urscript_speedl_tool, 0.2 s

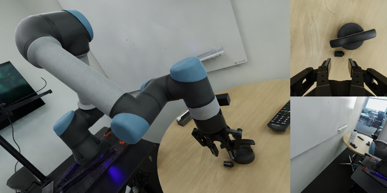R 60 380 339, 0 100 0, 79 0 -61, 36. Camera 455, -17 31 94, 88 48 0

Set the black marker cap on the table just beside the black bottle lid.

speedl(in_tool([0.000, -0.002, 0.002, 0.00, 0.00, 0.00]), a=5)
rq_move(146)
